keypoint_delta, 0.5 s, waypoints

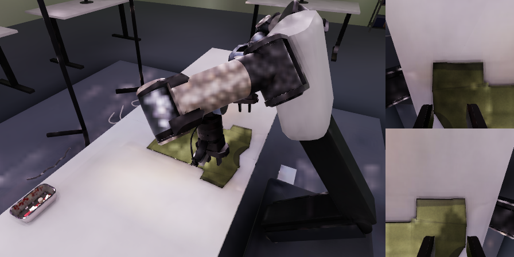R 253 646 977, 15 99 -7, 93 -16 -34, 31. L 80 646 636, 14 99 -8, -83 16 54, 31. Camera 755, 0 61 79, 100 0 0

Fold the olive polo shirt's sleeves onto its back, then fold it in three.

R499517497484499484497504543 L502518498504498524463504477
